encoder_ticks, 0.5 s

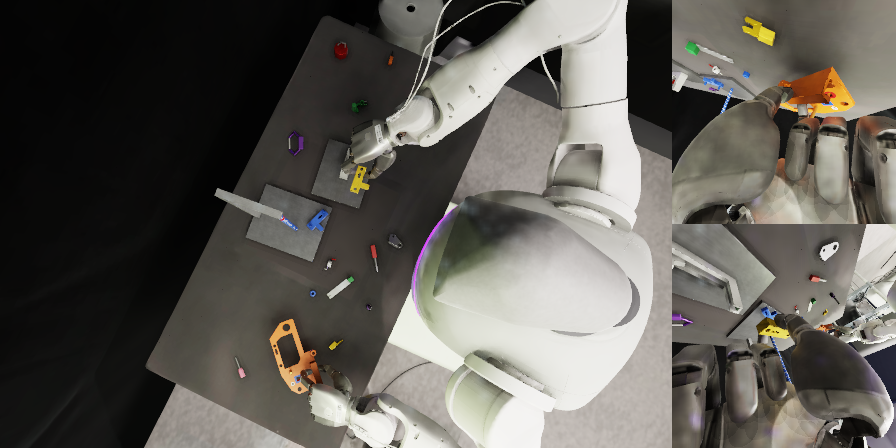R joints 130 -48 -65 119 -68 -17 -8, 387 -118 161, -4 34 -94, -99 -12 -1, 20, tips -50 -73 198, -48 -99 197, -29 -70 100, -9 -76 95, 8 -85 85. L joints -58 -33 118 126 -123 -6 -14, 267 393 85, 42 -18 -89, 69 70 19, 14, tips -43 85 191, -41 107 191, -23 78 97, -4 79 90, 17 85 83. Camera 347 107 1089, 4 -9 -100, -90 -44 0
3527,1503,1304,3399,1274,1855,1954,20,-50,-73,198,-48,-99,197,-29,-70,100,-9,-76,95,8,-85,85,1394,1678,3388,3477,652,1983,1890,14,-43,85,191,-41,107,191,-23,78,97,-4,79,90,17,85,83

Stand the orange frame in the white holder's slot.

3527,1503,1304,3399,1274,1855,1954,0,-50,-73,198,-48,-100,197,-29,-70,100,-9,-76,95,8,-85,85,1409,1637,3373,3490,655,2013,1907,0,-43,85,191,-41,106,191,-23,78,97,-4,79,90,17,85,83
